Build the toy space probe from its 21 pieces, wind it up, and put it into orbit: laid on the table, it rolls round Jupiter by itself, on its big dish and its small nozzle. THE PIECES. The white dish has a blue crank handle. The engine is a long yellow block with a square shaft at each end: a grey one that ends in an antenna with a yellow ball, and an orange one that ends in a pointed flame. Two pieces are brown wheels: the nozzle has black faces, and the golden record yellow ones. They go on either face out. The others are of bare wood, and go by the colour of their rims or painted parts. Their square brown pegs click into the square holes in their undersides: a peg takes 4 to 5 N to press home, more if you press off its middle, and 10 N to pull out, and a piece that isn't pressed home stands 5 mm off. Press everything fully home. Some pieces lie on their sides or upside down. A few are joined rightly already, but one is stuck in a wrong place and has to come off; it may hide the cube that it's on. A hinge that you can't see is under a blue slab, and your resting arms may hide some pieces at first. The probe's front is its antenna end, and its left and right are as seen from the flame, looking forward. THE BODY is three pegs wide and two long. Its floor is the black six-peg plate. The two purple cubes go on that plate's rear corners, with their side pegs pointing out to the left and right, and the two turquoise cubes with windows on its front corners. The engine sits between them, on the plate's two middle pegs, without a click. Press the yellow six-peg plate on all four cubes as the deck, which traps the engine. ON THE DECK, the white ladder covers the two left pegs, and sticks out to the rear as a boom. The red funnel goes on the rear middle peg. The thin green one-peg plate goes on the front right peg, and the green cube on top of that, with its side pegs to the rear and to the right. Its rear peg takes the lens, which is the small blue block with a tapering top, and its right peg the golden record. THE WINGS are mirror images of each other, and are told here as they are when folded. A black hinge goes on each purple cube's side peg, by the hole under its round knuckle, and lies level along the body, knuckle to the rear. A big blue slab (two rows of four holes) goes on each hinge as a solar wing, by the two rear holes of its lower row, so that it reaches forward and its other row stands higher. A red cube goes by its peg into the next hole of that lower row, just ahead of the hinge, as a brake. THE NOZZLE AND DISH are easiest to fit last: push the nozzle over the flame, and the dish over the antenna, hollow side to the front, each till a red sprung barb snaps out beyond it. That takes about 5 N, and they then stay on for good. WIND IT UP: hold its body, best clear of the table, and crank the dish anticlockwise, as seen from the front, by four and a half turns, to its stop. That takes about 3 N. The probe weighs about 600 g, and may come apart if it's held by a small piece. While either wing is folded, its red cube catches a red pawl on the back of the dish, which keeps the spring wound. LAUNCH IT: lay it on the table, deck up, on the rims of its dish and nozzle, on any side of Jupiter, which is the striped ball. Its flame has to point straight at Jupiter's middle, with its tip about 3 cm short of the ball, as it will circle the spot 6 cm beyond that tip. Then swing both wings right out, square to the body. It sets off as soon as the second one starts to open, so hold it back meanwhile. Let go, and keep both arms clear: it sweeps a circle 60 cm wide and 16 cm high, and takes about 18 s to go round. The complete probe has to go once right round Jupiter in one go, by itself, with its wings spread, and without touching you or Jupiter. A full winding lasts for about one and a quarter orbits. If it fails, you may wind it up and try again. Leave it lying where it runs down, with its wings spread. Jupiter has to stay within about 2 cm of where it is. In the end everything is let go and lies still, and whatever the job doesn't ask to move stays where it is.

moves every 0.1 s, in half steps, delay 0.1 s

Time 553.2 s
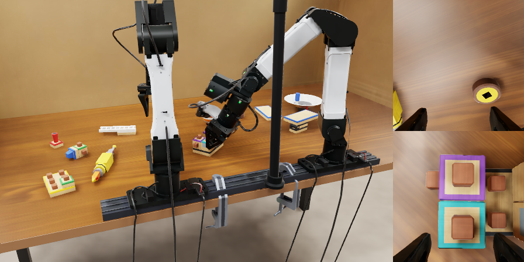C524 R513620498461588527552497585051 L467599508498599485600501496051

R494490502
R494490502
R495490503
R495490503
R495488503
R494488502
R495488503
R495488503
R494488502
R495488503
R494488502
R494488502
R493488504
R495488503
R495488503
R494486502 L492502496500500500513
R496484501 L486502493500500500513
R502472499 L464506483501500497507
R505464497 L448512473502502496500
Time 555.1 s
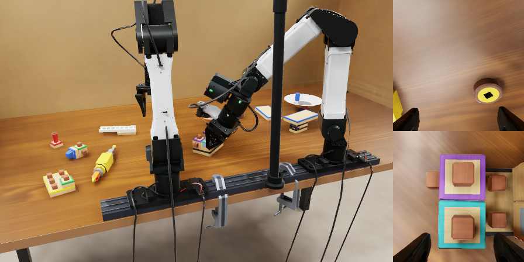C524 R513620498462589527552497585051 L466599507499599486600501497063

R505450494503500508500 L436514459504504495500
R500438493503500512500 L435512450505508494500
R499436491503500512500 L442508450507510496500
R498442489502500511500 L447510447508512494500
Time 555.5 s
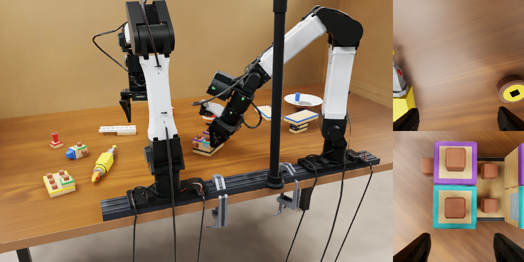C524 R516617497464590526552496585051 L454602502501599487600499501063

R493444490501500512500 L449514443508512494500
R490442492502502513500 L447514439508512494500
R484446494503502515500 L468508456507512496500
R479448495504502517500 L474510455507512496500
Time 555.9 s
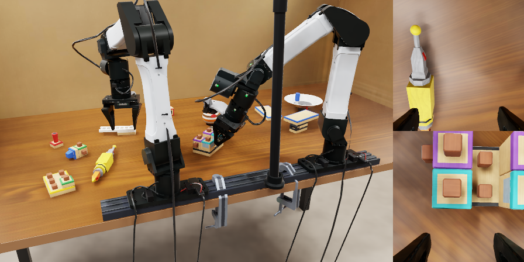C524 R519615496466590526552495585051 L444604493502600491600498500063

R479450497503502515500 L471514447508512497500
R480450499503500515500 L461516432508510497500
R480450499503500515500 L476510451505510497500
R477450499504500517500 L482512452506512498500
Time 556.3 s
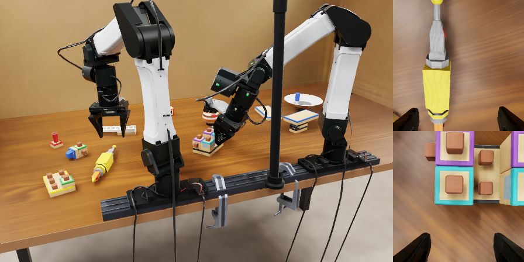C524 R519615496466590526552495585051 L438606485502600494600498500063

R478452500503500515500 L483514451509512499500
R478454500503502515500 L483516444507510500500
R478456500503500515500 L488512455506510498500
R478454500503500515500 L495510465506510498500
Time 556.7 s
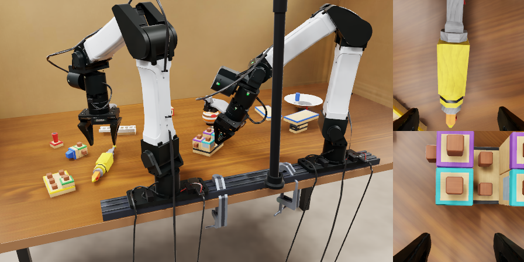C524 R519614496465590526552496585051 L433609476502600496600498499063

R478456500505500514500 L499510470506510498500
R477456499503500515500 L502508474506508498500
R478456500503502515500 L503506479504508499500
R478456500505502514500 L503506483504506499500
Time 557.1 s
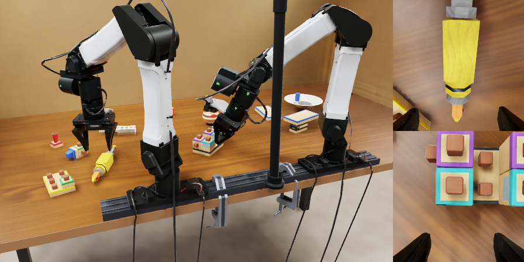C524 R519614496465590526552496585051 L430610471501600497600498497063

R480456499505500514500 L504506485504506499500
R478456500503500515500 L503506483503506498500
R478456500505500514500 L505506482503506498500
R478456500505500514500 L505506487504504499500
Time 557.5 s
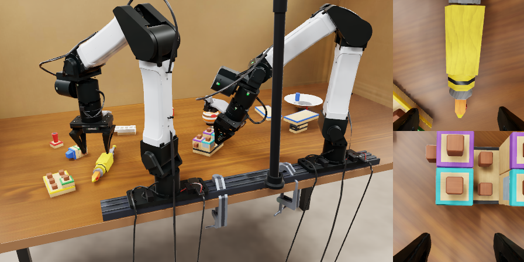C524 R519614496465590526552496585051 L429611467501600498600499496063

R478456500503500515500 L507504493504504499500
R478456500505500514500 L509502499
R478456500505500514500 L510502500
R478456500503500515500 L510502500
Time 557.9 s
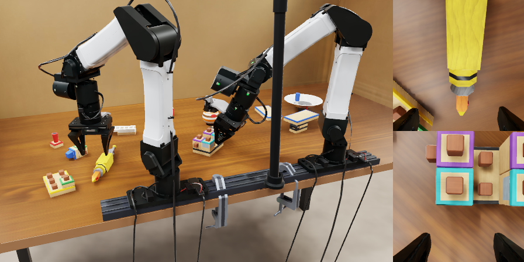C524 R519614496465590526552496585051 L429611466501600498600499495063

R478456500503500515500 L508502502
R478456500505500514500 L508502502
R480456499505500514500 L508502502
R478456500505500514500 L508502502
R478456500503500515500 L508502502
R478456500503500515500 L507502500
R478456500505500514500 L504502499
R478456500505500514500
